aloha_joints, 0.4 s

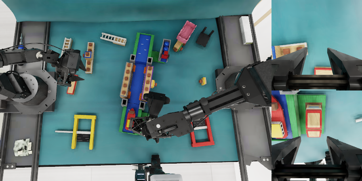R joints 21 24 -3 0 70 124, -170 -46 99, 0 -1 -100, -20 -98 1, 48. L joints 33 -25 67 -41 31 75, 67 239 73, -7 -49 -87, -99 17 -1, 37. Camera -164 7 800, 21 0 -98, -2 -100 0
[0.579, -0.433, 1.171, -0.708, 0.540, 1.317, 0.58, 0.364, 0.414, -0.051, 0.001, 1.217, 2.157, 0.76]

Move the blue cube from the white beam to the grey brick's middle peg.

[0.589, -0.420, 1.128, -0.665, 0.592, 1.327, 0.58, 0.364, 0.411, -0.051, 0.000, 1.217, 2.159, 0.76]
